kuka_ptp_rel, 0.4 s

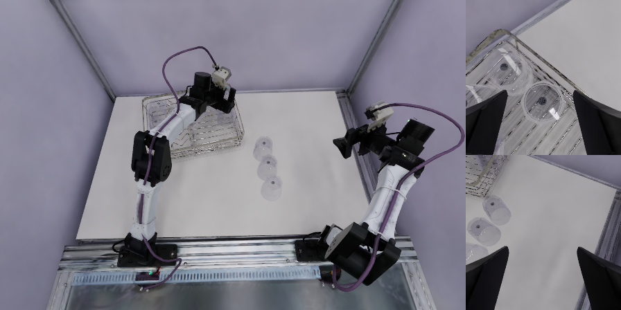R joints -37 64 62 -38 -57 -35, 298 -365 280, 85 41 -34, 44 -90 0, 90. L joints -22 134 117 -12 13 8, 586 28 152, 70 -53 -48, -61 -79 -1, 84. Camera -156 -6 947, 51 1 -86, -3 -100 -2

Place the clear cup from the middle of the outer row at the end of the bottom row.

L: PTP_REL {A1 0.01, A2 0.42, A3 -2.32, A4 2.62, A5 0.01, A6 0.01}
L: GRIP(83.6)
